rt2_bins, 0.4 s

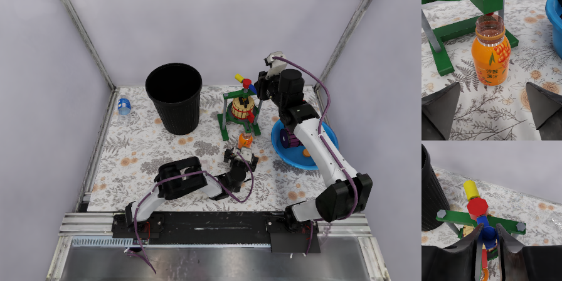R 430 -160 353, 91 34 -23, 35 -94 0, 18. L 292 -123 75, 96 -29 -4, -29 -96 -2, 86. Camera -177 8 961, 51 1 -86, 1 -100 -1

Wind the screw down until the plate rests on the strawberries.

0 125 161 126 128 128 128 255 128 128 128 128 128 128 6
